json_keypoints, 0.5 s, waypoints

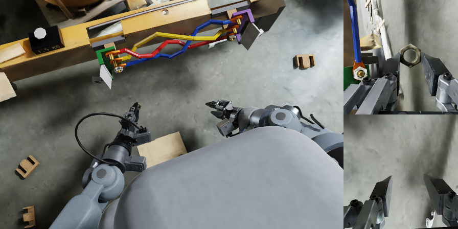R 251 -181 128, 51 42 -75, 72 27 65, 42. L 331 61 195, 69 -47 -55, -56 14 -82, 25. Camera 101 23 1206, 16 -6 -98, -35 -94 0
{"right": {"points": [189.4, -231.8, 218.0, 229.0, -189.3, 108.4, 273.4, -172.6, 148.5]}, "left": {"points": [248.5, 117.3, 261.5, 318.6, 64.1, 176.9, 343.8, 58.0, 213.5]}}

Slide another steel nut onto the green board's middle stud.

{"right": {"points": [170.3, -141.0, 193.7, 153.8, -107.5, 75.5, 207.5, -81.1, 91.8]}, "left": {"points": [305.3, 130.3, 278.8, 411.8, 77.0, 261.1, 413.1, 76.6, 281.0]}}
